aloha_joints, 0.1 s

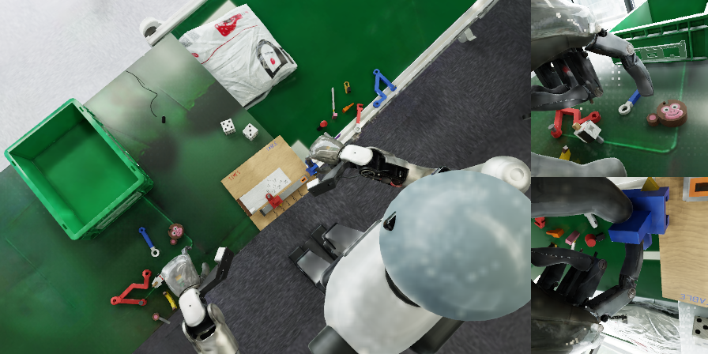R joints -4 -8 27 -104 70 36 15, 320 -114 76, 3 19 -98, 98 20 7, 10, tips 89 107 103, 39 130 130, 15 103 70, -4 109 76, -20 105 68. L joints 3 33 2 -110 -47 -32 3, 355 358 148, 17 -17 -97, -98 1 -17, 56, tips 98 -97 97, 41 -161 135, 15 -101 70, -3 -112 70, -17 -107 70. Camera 246 168 1236, 14 -12 -98, -68 -73 -1
[0.050, 0.578, 0.026, -1.921, -0.824, -0.557, 0.057, 0.63, 0.098, -0.097, 0.097, 0.041, -0.161, 0.135, 0.015, -0.101, 0.070, -0.003, -0.112, 0.070, -0.017, -0.107, 0.070, -0.066, -0.135, 0.479, -1.823, 1.214, 0.632, 0.262, 0.11, 0.089, 0.107, 0.103, 0.039, 0.130, 0.130, 0.015, 0.103, 0.070, -0.004, 0.109, 0.076, -0.020, 0.105, 0.068]

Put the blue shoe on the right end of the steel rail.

[0.050, 0.578, 0.026, -1.921, -0.824, -0.557, 0.057, 0.68, 0.098, -0.097, 0.097, 0.041, -0.161, 0.135, 0.015, -0.101, 0.070, -0.003, -0.112, 0.070, -0.017, -0.107, 0.070, -0.059, -0.140, 0.487, -1.810, 1.221, 0.612, 0.257, 0.00, 0.089, 0.107, 0.103, 0.039, 0.130, 0.130, 0.015, 0.103, 0.070, -0.004, 0.109, 0.076, -0.020, 0.105, 0.068]
